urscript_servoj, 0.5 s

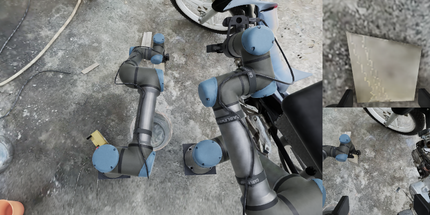R joints -73 -55 -110 -77 83 14, 379 -277 814, 50 1 -87, 2 -100 0, 88. L joints -99 -183 -37 -49 89 -184, 796 -47 12, -1 0 -100, 9 100 0, 88. Camera -118 -3 1587, 32 -3 -95, -4 -100 1
servoj([-1.2710, -0.9534, -1.9229, -1.3515, 1.4511, 0.2414]) # right
rq_move(0) # right
servoj([-1.7327, -3.1972, -0.6373, -0.8565, 1.5543, -3.2134]) # left
rq_move(0) # left

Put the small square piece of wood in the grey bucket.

servoj([-1.7327, -3.2098, -0.6240, -0.8568, 1.5543, -3.2134]) # left
rq_move(74) # left
